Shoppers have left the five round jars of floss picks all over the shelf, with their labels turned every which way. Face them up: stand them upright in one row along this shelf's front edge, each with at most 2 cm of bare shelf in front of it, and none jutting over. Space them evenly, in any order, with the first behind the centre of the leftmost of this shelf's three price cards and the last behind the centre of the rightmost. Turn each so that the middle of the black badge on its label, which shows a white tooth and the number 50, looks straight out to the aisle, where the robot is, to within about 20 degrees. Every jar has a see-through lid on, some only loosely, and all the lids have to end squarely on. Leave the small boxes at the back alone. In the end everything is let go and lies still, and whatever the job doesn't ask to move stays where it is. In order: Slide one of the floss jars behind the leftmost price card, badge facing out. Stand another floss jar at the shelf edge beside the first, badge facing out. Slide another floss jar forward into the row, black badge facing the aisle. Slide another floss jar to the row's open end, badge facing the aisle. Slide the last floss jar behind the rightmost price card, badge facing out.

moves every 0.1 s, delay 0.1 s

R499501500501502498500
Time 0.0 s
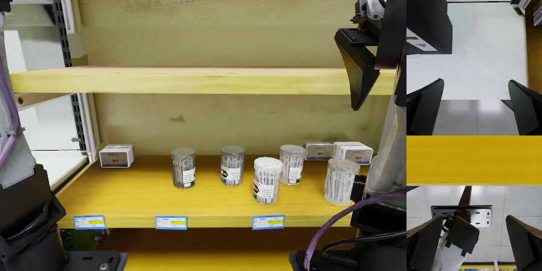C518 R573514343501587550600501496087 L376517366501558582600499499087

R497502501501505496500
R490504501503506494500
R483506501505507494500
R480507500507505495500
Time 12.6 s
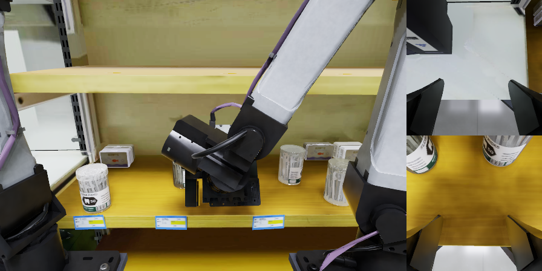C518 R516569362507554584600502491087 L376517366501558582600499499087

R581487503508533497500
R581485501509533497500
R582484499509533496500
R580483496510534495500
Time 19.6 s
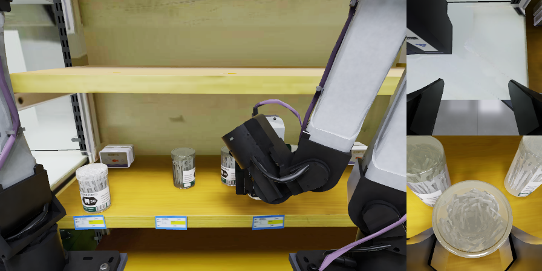C518 R532564371511527596599498490057 L376517366501558582600499499087

R414486494503452507490
R415486491503448507490
R419487485503445507490
R424487479502443507490
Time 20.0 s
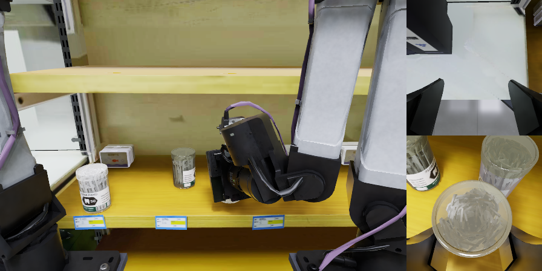C518 R514565371473530591596497529057 L376517366501558582600499499087

R430486474502441507490
R433488468502439507490
R439493464500439506490
R444497460499439505490
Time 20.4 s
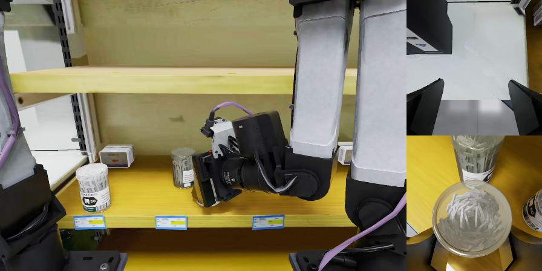C518 R502566369436531571574500567057 L376517366501558582600499499087

R451499463499445504490
R459501467499452504490
R470502477498466503490
R479502487498479503490
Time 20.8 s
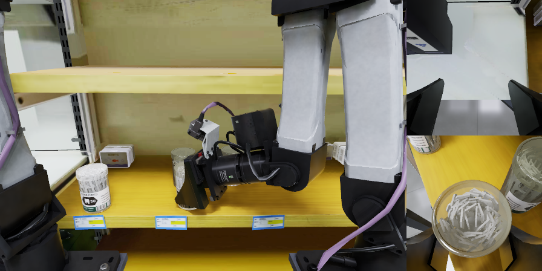C518 R491566365413529540542501591057 L376517366501558582600499499087

R486503488497486502490
R489503489497489501490
R491502489497490501490
R491503489497491501490
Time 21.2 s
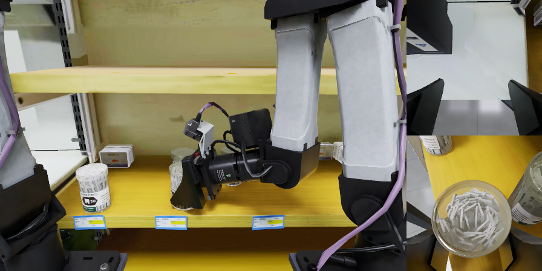C518 R489566365410528533535502594057 L376517366501558582600499499087

R491503489497491501490
R491502489497491501490
R493502489497492501490
R496502490498494500490
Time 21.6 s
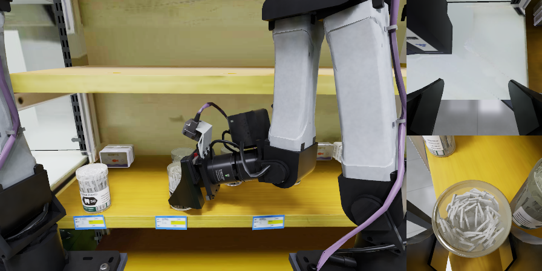C518 R488566365409528530532502595057 L376517366501558582600499499087

R497502492498496500490
R498502494498497500490
R500502497
R500502498
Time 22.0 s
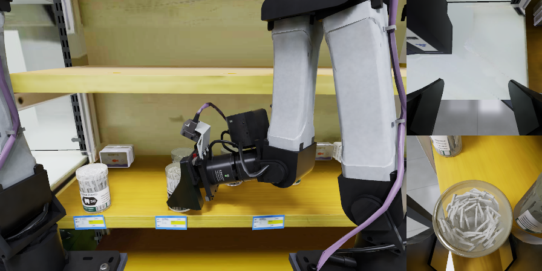C518 R487566363407527526528502596057 L376517366501558582600499499087

R501502498
R501502499
R501502499
R501502499
R501502499
R501502500
R501502499
R501502499
R501502500
R502502500498503499532
